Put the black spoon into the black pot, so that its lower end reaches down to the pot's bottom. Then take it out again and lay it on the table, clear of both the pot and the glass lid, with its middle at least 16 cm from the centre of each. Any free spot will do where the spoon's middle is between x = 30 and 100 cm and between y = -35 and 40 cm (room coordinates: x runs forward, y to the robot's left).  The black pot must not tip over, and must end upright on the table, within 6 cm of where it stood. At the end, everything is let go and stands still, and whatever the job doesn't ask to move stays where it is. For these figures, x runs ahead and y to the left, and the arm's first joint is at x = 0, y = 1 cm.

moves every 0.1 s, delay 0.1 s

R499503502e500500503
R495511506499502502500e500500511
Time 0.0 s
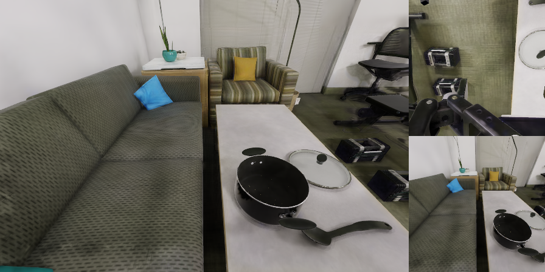C533 R665467327522597514403521511088e630377202

R490525512498504505500e500500524
R483541521497507509500e500501540
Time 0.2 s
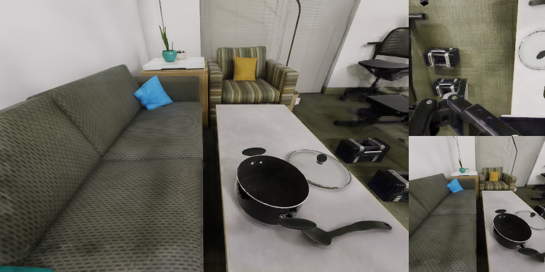C533 R664469327521597513403519512088e630377204

R478559529497510512500e501504557
R475575536496514514500e503508573
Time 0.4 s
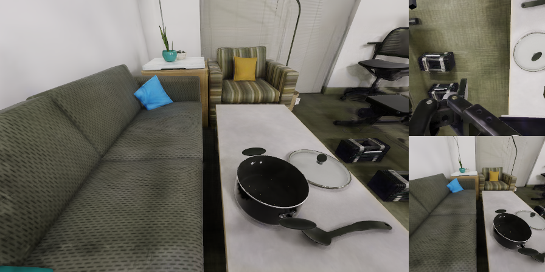C533 R661474328517598511402516514088e630377207

R474589539494518516500e507515586
R472602540493521518500e511524595
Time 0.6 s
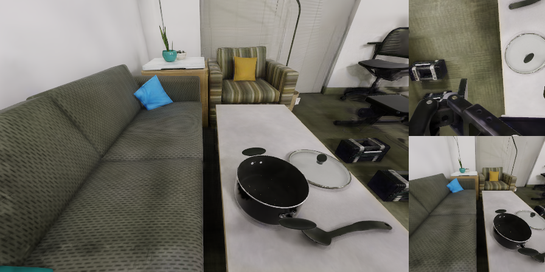C533 R655488332508599507403507522088e630378219

R469614538492524520500e516535601
R467624533491528521500e520546602
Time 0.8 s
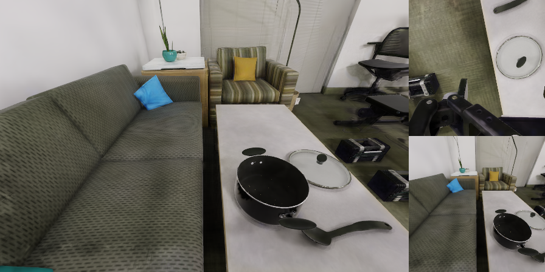C533 R650504336499600502405498532088e632381231

R466631525490531521500e524557600
R464635517489534521500e528568595
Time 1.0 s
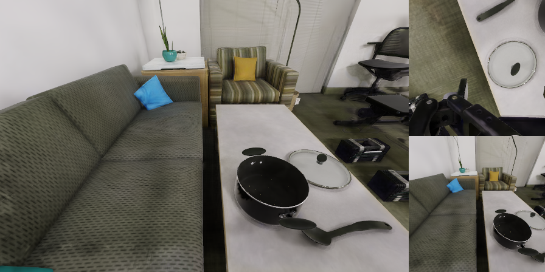C533 R644523337488599498411490546088e634387245

R476596514492525515500e523553567
R474596508491527514500e524559560
